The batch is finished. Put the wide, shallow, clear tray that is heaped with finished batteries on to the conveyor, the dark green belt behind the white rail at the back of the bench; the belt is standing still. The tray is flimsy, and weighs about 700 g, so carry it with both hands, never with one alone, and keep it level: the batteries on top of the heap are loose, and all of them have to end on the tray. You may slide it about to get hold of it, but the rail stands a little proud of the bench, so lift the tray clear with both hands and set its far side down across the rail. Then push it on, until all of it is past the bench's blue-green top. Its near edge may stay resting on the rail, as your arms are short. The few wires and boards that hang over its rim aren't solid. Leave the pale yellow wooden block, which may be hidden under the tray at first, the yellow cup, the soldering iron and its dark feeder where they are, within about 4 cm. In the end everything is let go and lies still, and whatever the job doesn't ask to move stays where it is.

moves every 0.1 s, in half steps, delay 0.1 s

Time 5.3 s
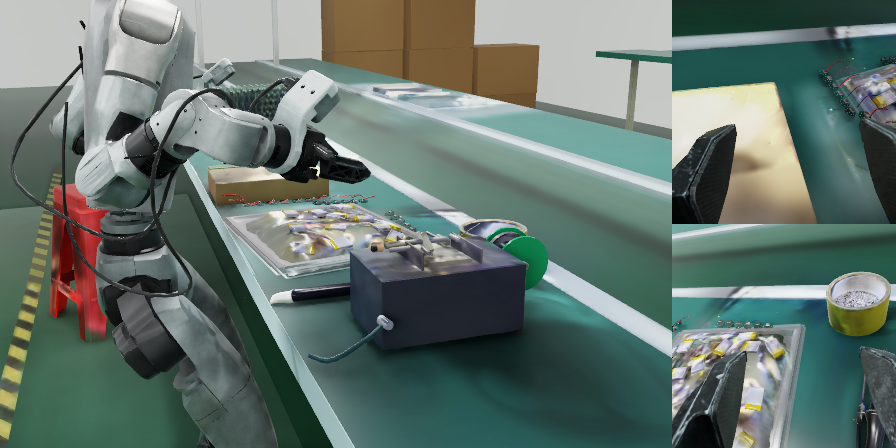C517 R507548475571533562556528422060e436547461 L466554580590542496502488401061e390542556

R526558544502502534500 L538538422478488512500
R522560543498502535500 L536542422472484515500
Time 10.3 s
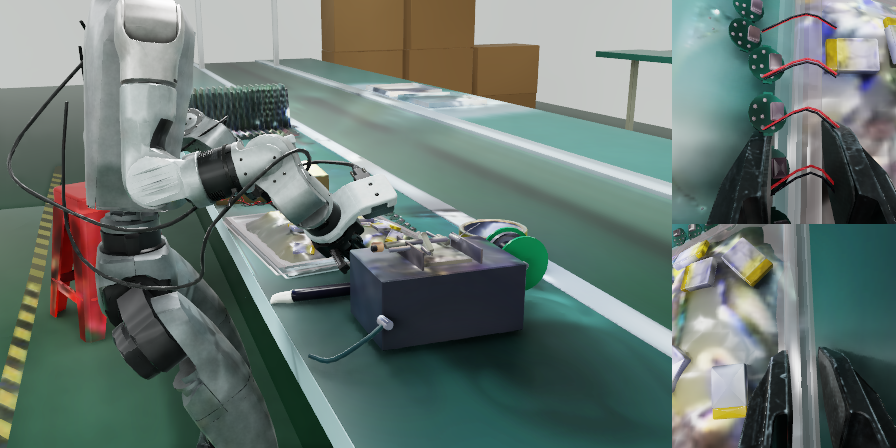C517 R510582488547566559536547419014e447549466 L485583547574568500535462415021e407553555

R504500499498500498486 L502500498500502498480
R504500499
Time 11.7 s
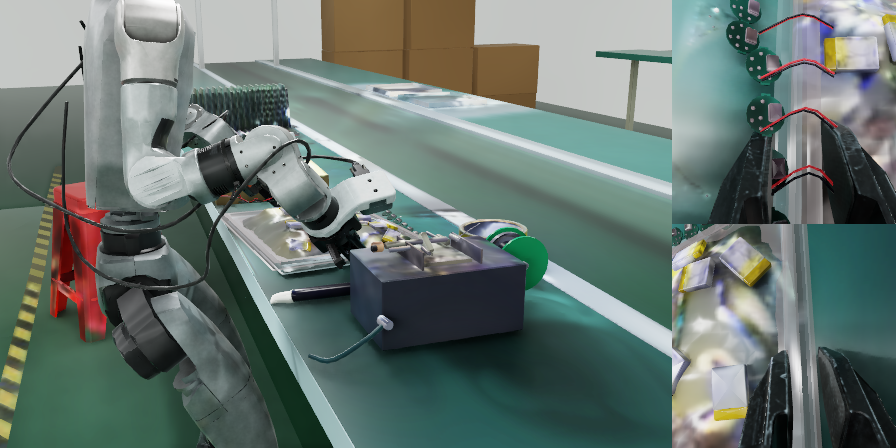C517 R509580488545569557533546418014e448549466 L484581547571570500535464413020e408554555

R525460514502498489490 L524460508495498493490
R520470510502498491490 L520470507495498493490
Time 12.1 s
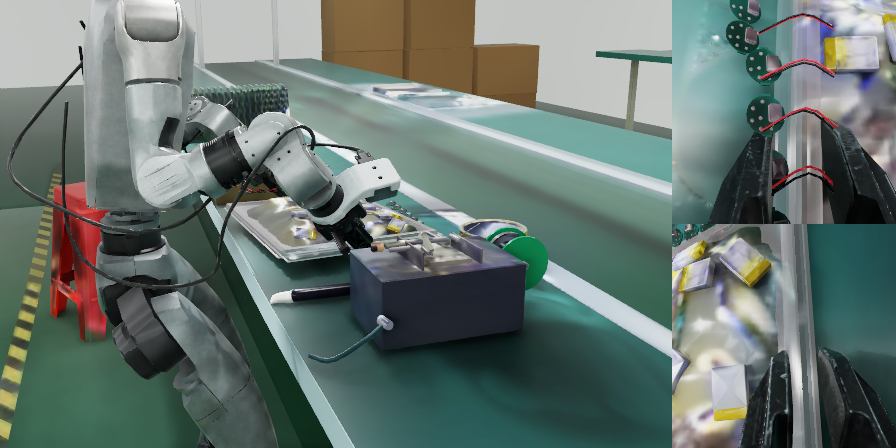C517 R510578489546568557533547418014e450549466 L486578548571570499535464413020e411555555

R515480505502498489490 L514480499496498491490
R515480505502498489490 L514480501496498491490
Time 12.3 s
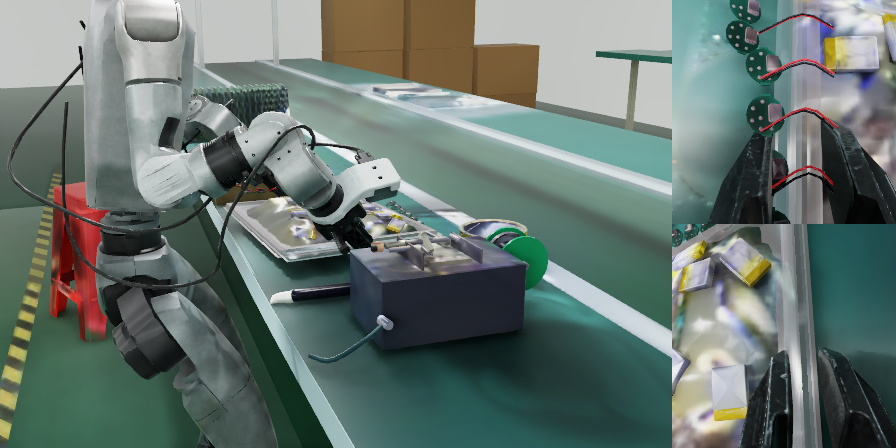C517 R510577489546568557533547418014e450549466 L486578548571570499535464413020e411555555

R515480505502498489490 L514480499496498491490
R511484504501498492490 L512482500497498492490
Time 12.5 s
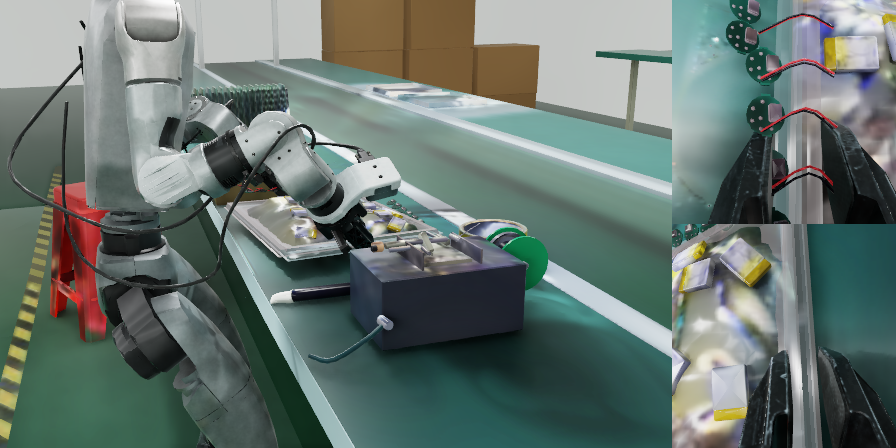C517 R511577489546568557533546418014e451549467 L486577548572570500535464413020e411555555

R507488503 L508488499497498494490
R504494501 L506492499
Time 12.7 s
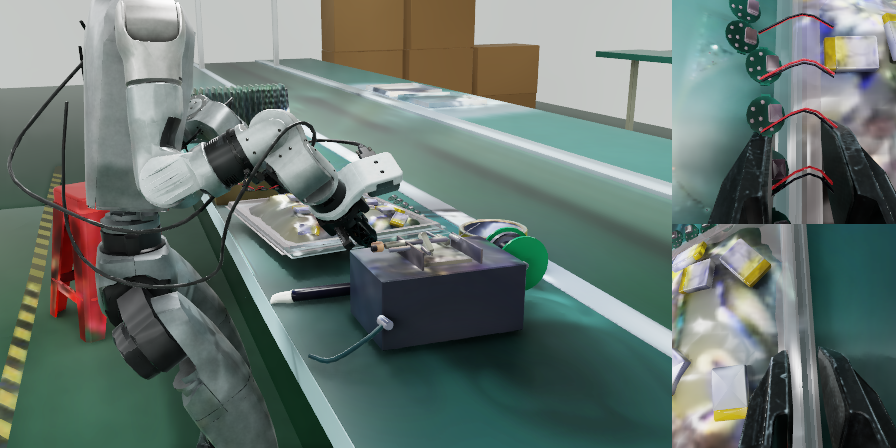C517 R512575490548566557535546418014e451549467 L487576548573569500534463414020e411555555

L504494499
L502496500
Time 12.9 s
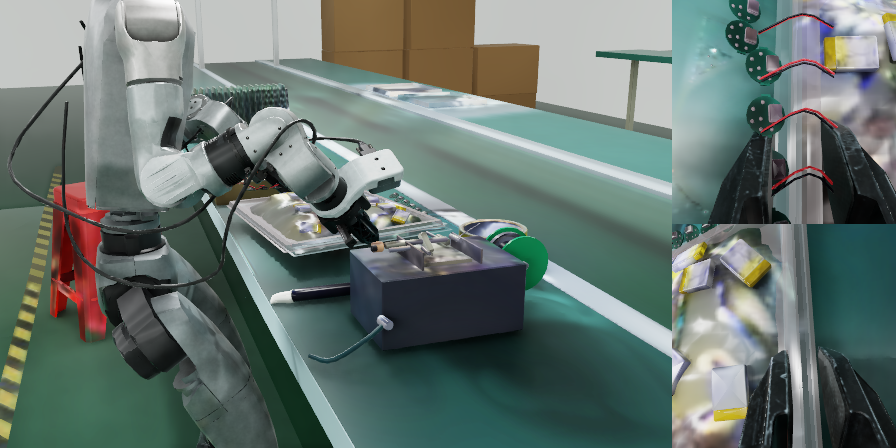C517 R512575490548566558535545418014e451549467 L487576548573568500534463414020e412555555

L502496500
hold
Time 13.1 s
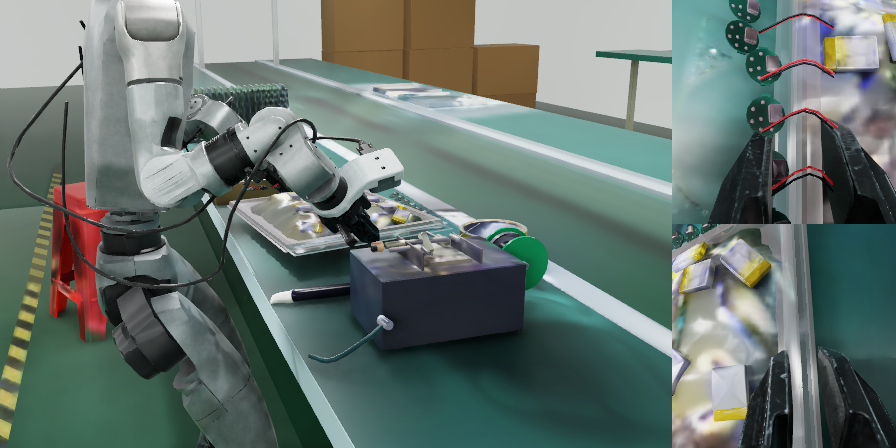C517 R512575490548566558536545418014e451549467 L487576548573568499534462414020e412555555

R498504498
R498504498
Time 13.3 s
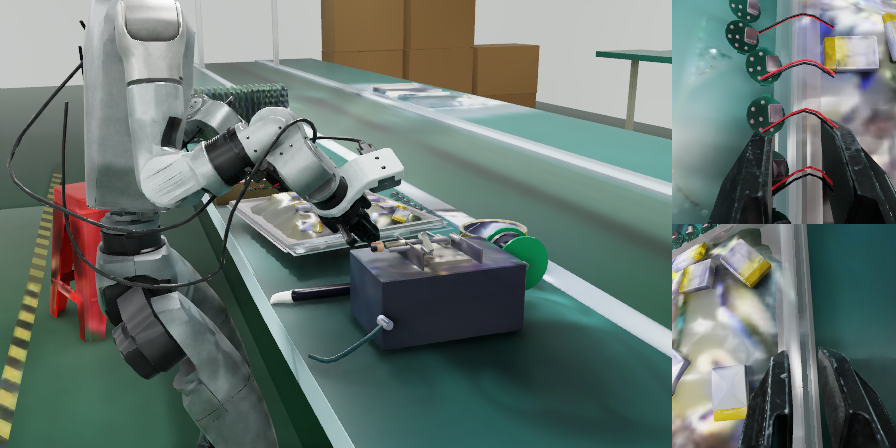C517 R512574490548566558536545418014e451549467 L487576548573568499534462414020e412555555

R498504500
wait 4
R500500502 L504498501
R505500505 L509496504
R512500512 L519498513
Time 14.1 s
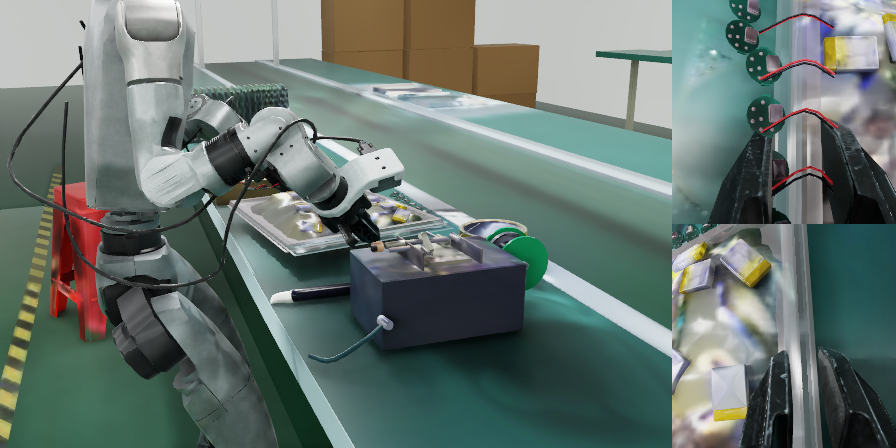C517 R513574490549565558536545419014e452549467 L488575548574568500534462414020e412555556

R517502517 L524502518500502502490
R529506527500504502490 L536504528
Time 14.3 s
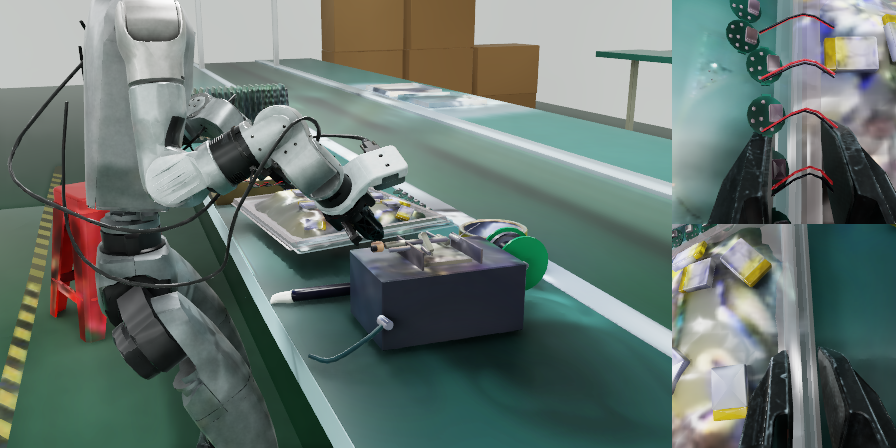C517 R515574491549565558536545418014e454549468 L490575550574567500534462414020e415555557

R537506534 L545506536503504504490
R547506544501504504490 L557508546
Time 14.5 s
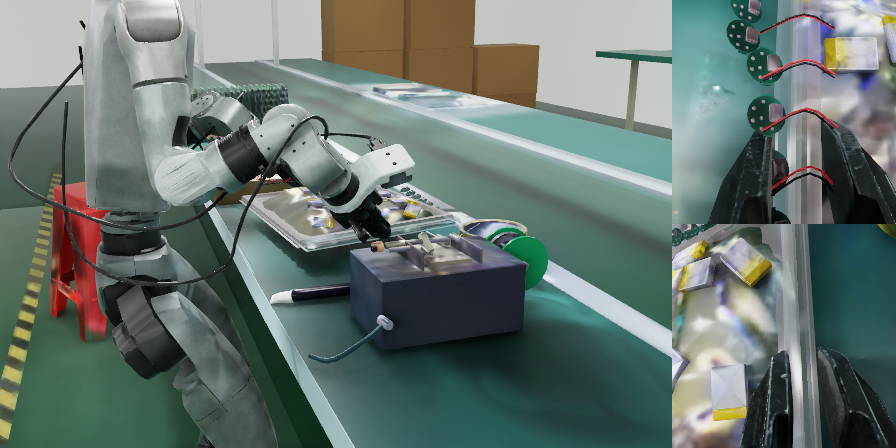C517 R518574494550565557535546418014e457549470 L494574553574567500533463413020e419556559

R554504551498504502490 L562512551499506504490
R560506558 L568514559499506504490
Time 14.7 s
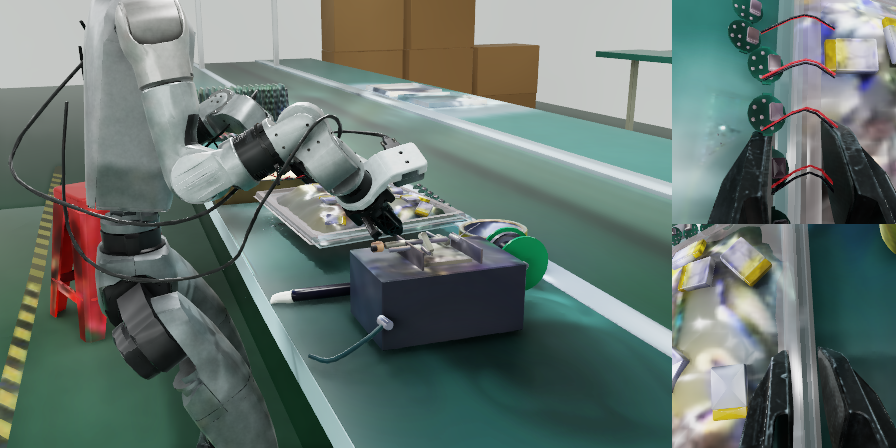C517 R522574497550565557533546418014e460549473 L499574556575567500532463413020e424555561

R564506559498504502490 L571514562497506505490
R566504561 L572514562497506507490
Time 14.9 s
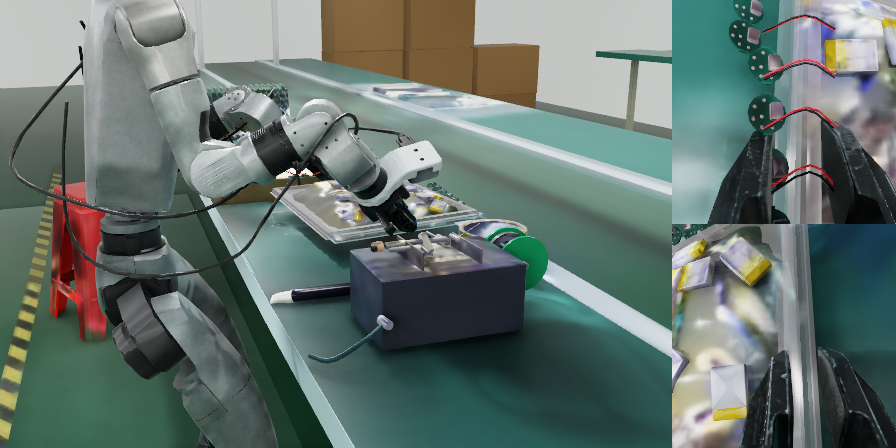C517 R529574503551566555531546417013e466547478 L507574562575567498531463412020e431553567

R567504563500504500490 L573512564499506506490
R562502562 L570512560499506504490
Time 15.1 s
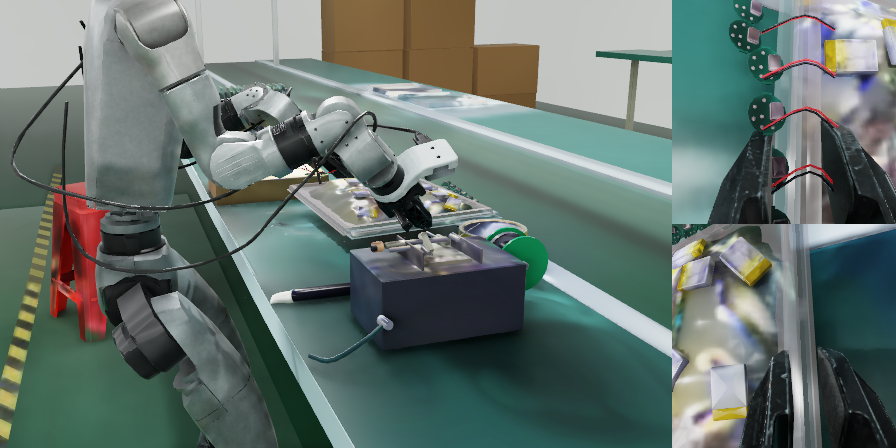C517 R535575507551567554530545416013e471545482 L514574568574567497530463412020e437551571

R560500560502504500490 L568512559498506502490
R557500555 L561512554
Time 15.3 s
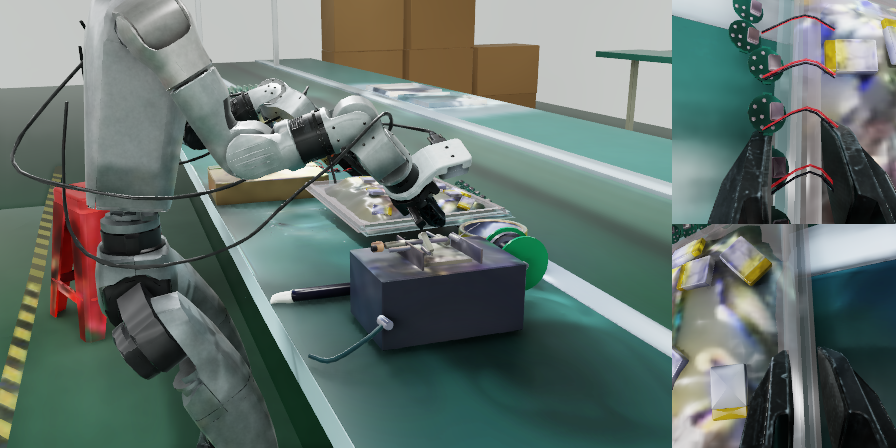C517 R540576512552567553528545415013e475542486 L520575572574568495528463411020e443547574

R553502553502502498490 L557512553498504502490
R543504547 L545516543
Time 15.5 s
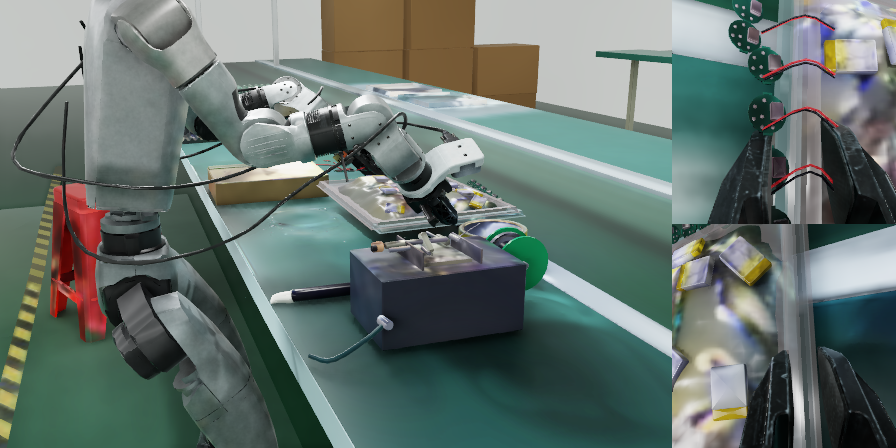C517 R544577515552568552527545415013e478539488 L525576576573568494527463411020e448543576

R536504542 L538516538500502502490
R527504536 L526516530
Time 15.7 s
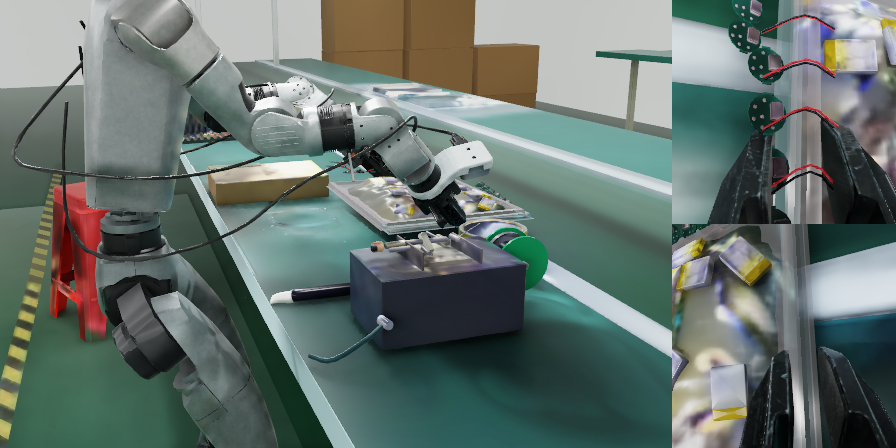C517 R547579517552568551526545414013e481536490 L528578578573568493527463411020e451540576

R520502531 L519514525
R513502526503498495490 L510512519
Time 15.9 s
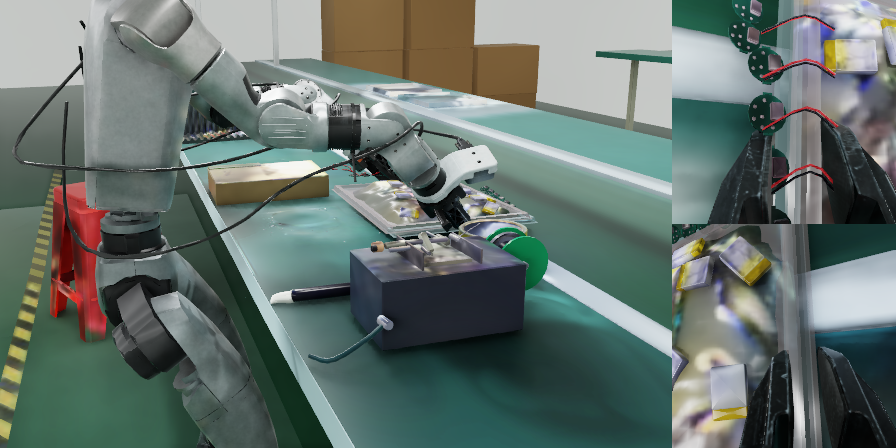C517 R548581519552569551525545414013e483534490 L530580580573568493526463411020e453539576

R510500521503498495490 L506510513
R510496521503496493490 L506504511
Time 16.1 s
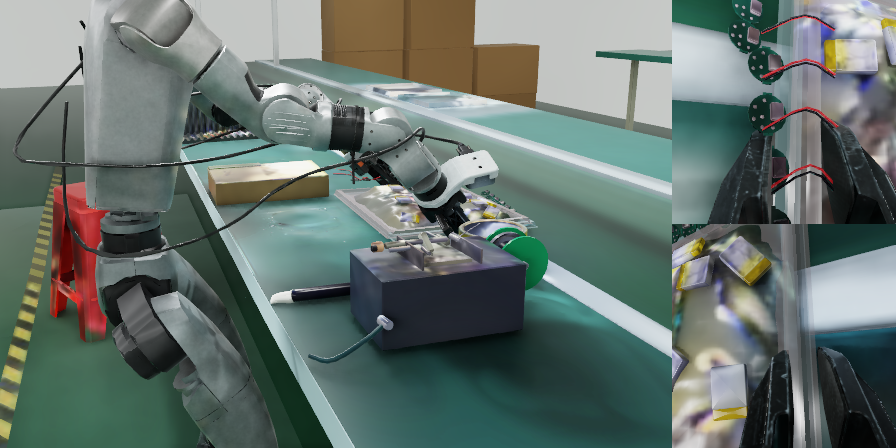C517 R549582519553568551525545414013e484533490 L530582580573568493526462411020e454539576

R506496519501496496490 L502506510
R503496518 L500504510
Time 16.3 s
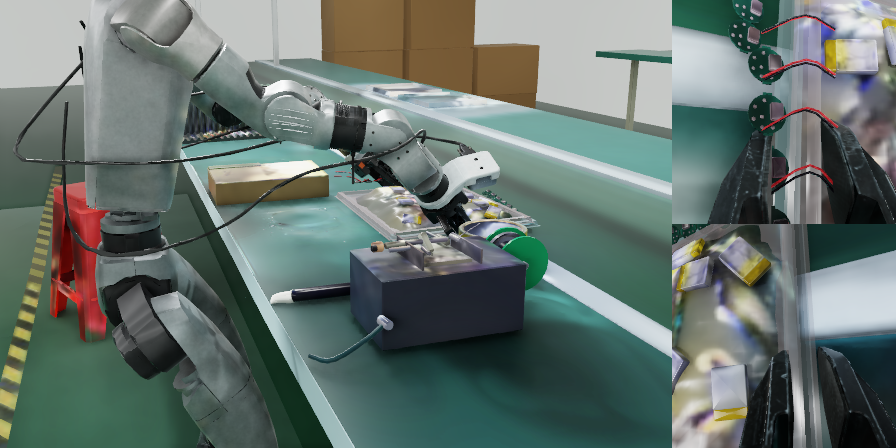C517 R549582519553567552526545415013e485532490 L531582580574567493526462411020e454539576

R501496518 L500502510
R501496516 L498502509
